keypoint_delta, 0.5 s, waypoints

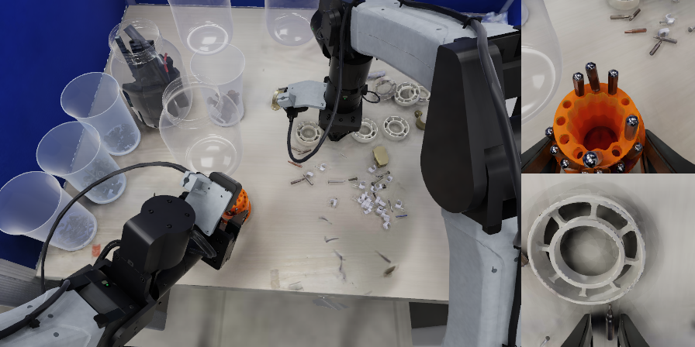R 126 550 356, 3 100 -5, 16 4 99, 18. L -64 521 196, 44 57 69, 84 0 -54, 53. Camera 564, -2 90 44, 100 2 0

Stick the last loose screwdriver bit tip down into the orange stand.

R508476503457500523521500484 L500500500491500505510500494
